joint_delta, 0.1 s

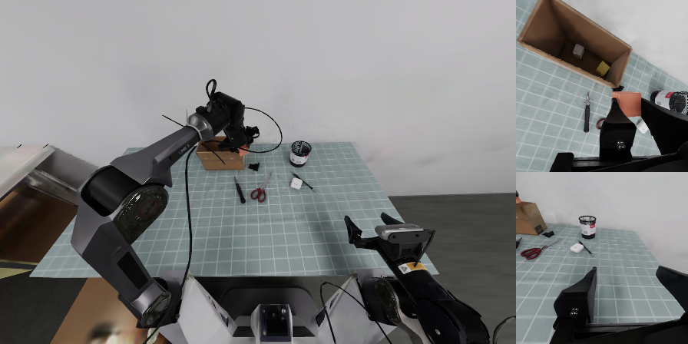R joints -2 1 1 8 25 -12, 175 -287 125, 93 1 -37, 5 -100 8, 100. L joints -29 111 -105 11 67 -58, 436 95 177, 39 -3 -92, 40 -89 20, 36. Camera 19 30 564, 61 1 -79, 0 -100 -2

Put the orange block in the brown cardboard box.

L562499461435503647464
